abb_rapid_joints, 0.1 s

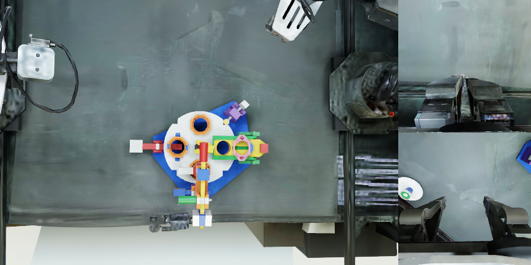R joints -26 -17 26 0 69 5, 131 -196 192, 10 16 -98, -87 50 -1, 62. L joints -3 -36 32 0 89 -5, -8 289 240, 0 -8 -100, -100 -2 0, 0. Camera -122 0 852, 3 -6 -100, 0 -100 6
T_ROB_R: MoveAbsJ [-26.4,-16.9,26.4,-0.4,68.6,4.6], vmax, fine, tool0;
T_ROB_R: g_MoveTo 62.1;
T_ROB_L: MoveAbsJ [-3.0,-36.0,32.1,0.1,88.7,-4.6], vmax, fine, tool0;
T_ROB_L: g_MoveTo 0.0;

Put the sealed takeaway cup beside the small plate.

T_ROB_R: MoveAbsJ [-20.8,-20.9,27.6,0.0,73.1,3.6], vmax, fine, tool0;
T_ROB_R: g_MoveTo 63.2;
